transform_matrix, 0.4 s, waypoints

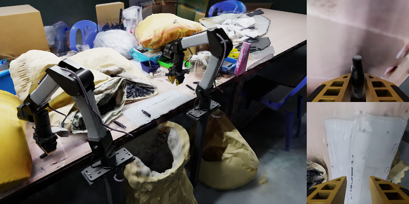R 218 -294 102, 6 4 -100, -99 -9 -7, 29. L 229 475 25, -11 12 -99, -98 -18 9, 15. Camera -607 595 736, 64 -55 -54, -65 -76 0
right matrix: 0.090 -0.994 0.063 0.218 -0.995 -0.087 0.039 -0.294 -0.034 -0.066 -0.997 0.102; gripper: 0.029
left matrix: 0.170 -0.979 -0.112 0.229 -0.976 -0.183 0.119 0.475 -0.137 0.089 -0.986 0.025; gripper: 0.015

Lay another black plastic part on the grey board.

right matrix: -0.492 -0.868 0.069 0.225 -0.867 0.495 0.048 -0.371 -0.076 -0.036 -0.996 0.113
left matrix: 0.393 -0.919 0.009 0.237 -0.915 -0.391 0.104 0.384 -0.092 -0.049 -0.995 0.114; gripper: 0.000
